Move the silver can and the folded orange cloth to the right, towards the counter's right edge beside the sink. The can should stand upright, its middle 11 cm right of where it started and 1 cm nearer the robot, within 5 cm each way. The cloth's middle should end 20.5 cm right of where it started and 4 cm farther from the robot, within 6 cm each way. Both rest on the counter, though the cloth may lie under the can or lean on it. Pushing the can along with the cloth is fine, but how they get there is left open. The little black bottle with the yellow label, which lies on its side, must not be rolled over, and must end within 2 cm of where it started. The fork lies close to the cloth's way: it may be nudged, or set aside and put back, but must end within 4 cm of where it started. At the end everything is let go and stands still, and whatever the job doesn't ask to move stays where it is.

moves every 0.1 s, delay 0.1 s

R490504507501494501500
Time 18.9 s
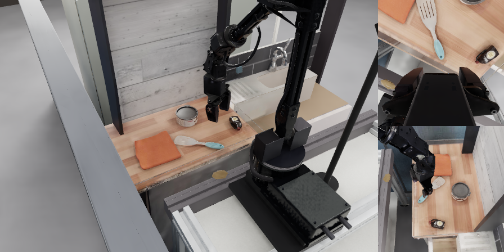C541 R517623401505599490448494415052

R481507515502489501500
R474511520501486501500
R471511522501488501500
R471512521501489501500
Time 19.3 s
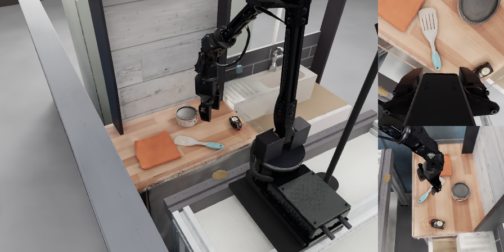C541 R510627406505599491460494409052

R470512521501489501494
R469513521501489501494
R469513521501490501500
R472514519501490501500
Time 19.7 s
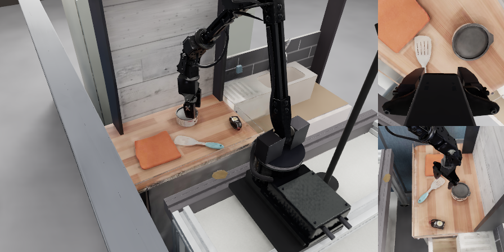C541 R499631415504600494474495404047

R475514517501490501500
R480512513501492500500
R484509510500494500500
R487506509500492500500
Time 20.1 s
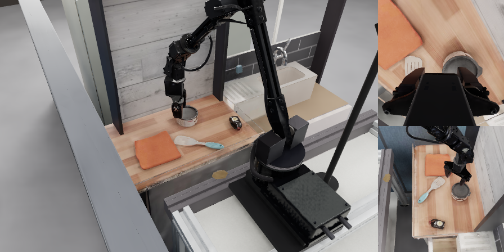C541 R491636421503600496486496401047

R488505508501491501500
R490505506501493501500
R492504505501494500500
R493502505501496500500
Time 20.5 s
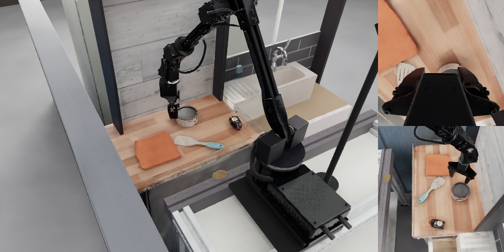C541 R487639423502600496497497400047

R494501505501493500500
R493502505501489501500
R494502504501491501500
R495501504502490501500
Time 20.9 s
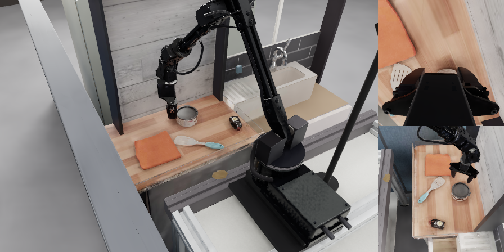C541 R486640424502600497508497400047

R495500504502487502500
R495500503502492501500
R496499502
R497499502
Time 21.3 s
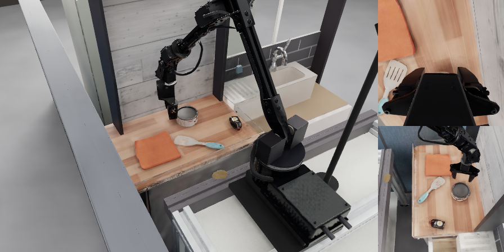C541 R485641425501600499521499402047

R498499502
R498499502
R498499502
R498499502
R498499502
R498499502
R498498502
R498498502
R499499501
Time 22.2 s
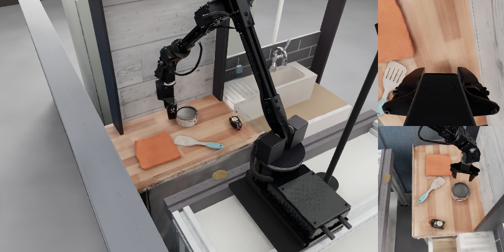C541 R484641425500600499521499402047

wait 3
R499505501500502500500
R497512501500503500500
R500516501
R503516501
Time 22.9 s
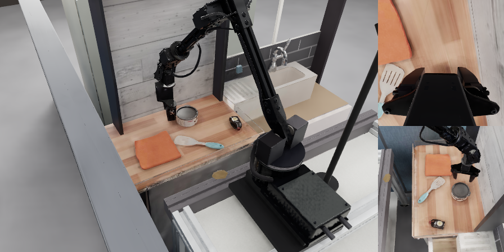C541 R484643426500600500521499402047

R510509502
R517504503
R523500506
R531500509499503500500
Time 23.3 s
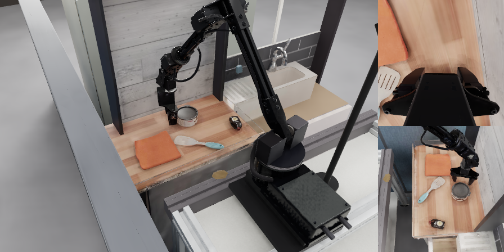C541 R486647426500600500520500402047

R536499512500504500500
R538497513500504500500
R539497513500504500500
R538497514500504501500
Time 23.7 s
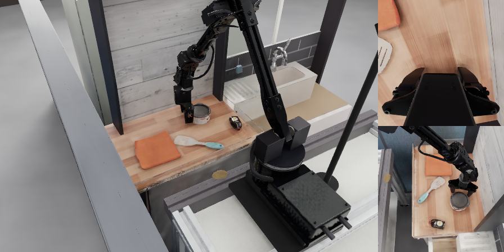C541 R498648429501600499519499402047

R538498513500504500500
R537498512500505500500
R525498508500504500500
R520497506501503500500
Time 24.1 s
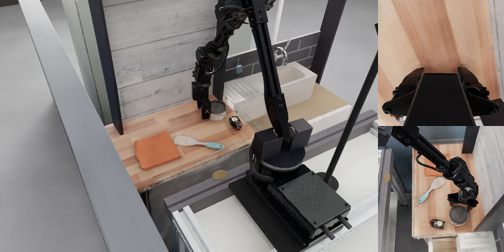C541 R510648434501600499516499401047

R519498505
R511492503
R502485501
R497478500
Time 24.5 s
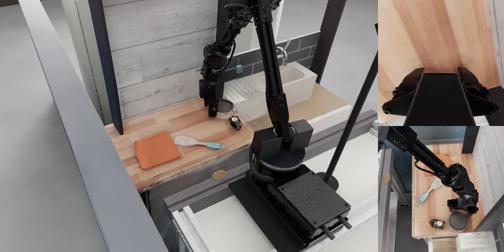C541 R514646436500600500515500401047

R496474499
R498483499
R499492500
R500497499
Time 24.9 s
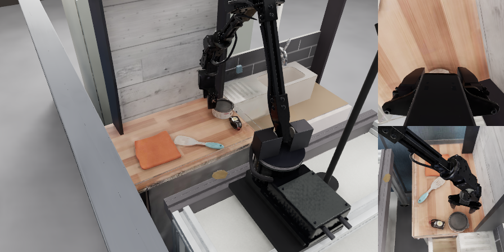C541 R513640436500600501515501401047

R501498499
R501498499
R501498499
R501498499
R501498499
R501498499
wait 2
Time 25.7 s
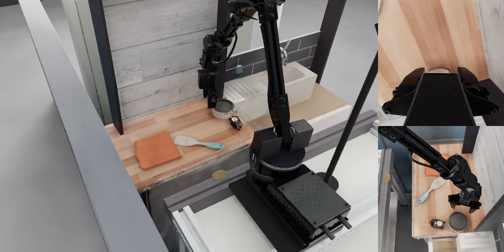C541 R513639436500600501515501401047

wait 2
R490499490499509500500
R481498481499517500500
R473498476500515501500
R469498474501513501500
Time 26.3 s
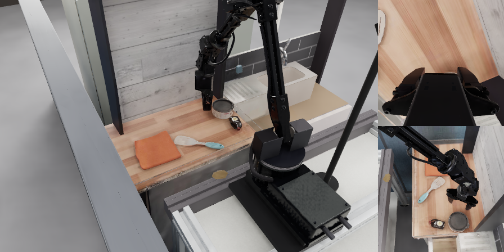C541 R510639431501600499498499400047

R477498482501509500500
R477498481501509501500
R474498478501514501500
R479499482500508501500
